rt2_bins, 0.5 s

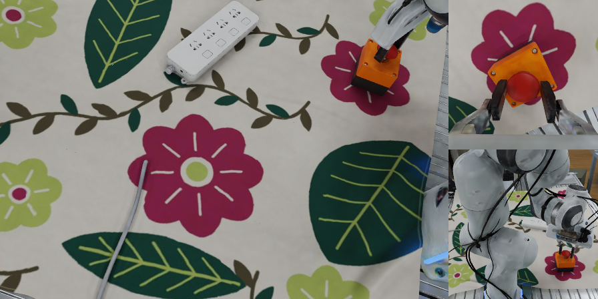R 181 -286 90, -2 2 -100, -48 -88 -1, 42. Camera 390 436 729, 2 -51 -86, -93 -32 17

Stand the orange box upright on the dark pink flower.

0 128 128 128 128 127 129 158
